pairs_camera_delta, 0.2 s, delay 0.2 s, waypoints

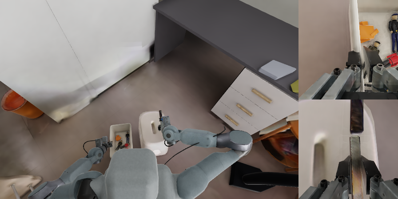R 99 195 1217, -8 -1 100, 99 -13 8, 15. L -331 371 1388, 14 -4 99, 98 -16 -14, 8. Camera 1542, 1 -49 -87

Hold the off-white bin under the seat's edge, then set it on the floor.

R: position x=+60 y=-3 z=+8 rotation rx=+0.0 ry=+0.4 rz=+0.3 grip=-15 | L: position x=-4 y=+13 z=+20 rotation rx=-0.2 ry=-0.2 rz=-0.2 grip=-8
